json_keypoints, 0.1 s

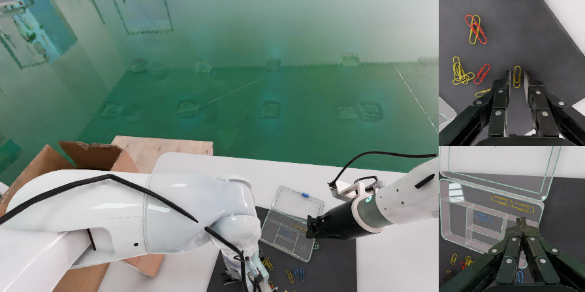R 485 -94 36, 9 30 -95, -4 -95 -30, 0. L 344 65 21, 0 -1 -100, -68 73 0, 17. Camera 225 20 713, 60 25 -76, 26 -96 -12
{"right": {"points": [473.3, -130.4, 150.4, 485.1, -84.9, 39.5, 484.2, -103.9, 33.4]}, "left": {"points": [343.6, 65.9, 140.8, 331.0, 78.9, 20.7, 356.4, 51.7, 20.8]}}

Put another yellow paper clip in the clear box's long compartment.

{"right": {"points": [471.4, -131.5, 147.9, 482.5, -86.5, 36.7, 481.6, -105.6, 30.7]}, "left": {"points": [343.3, 65.9, 136.1, 330.5, 79.4, 16.0, 356.3, 51.5, 16.2]}}
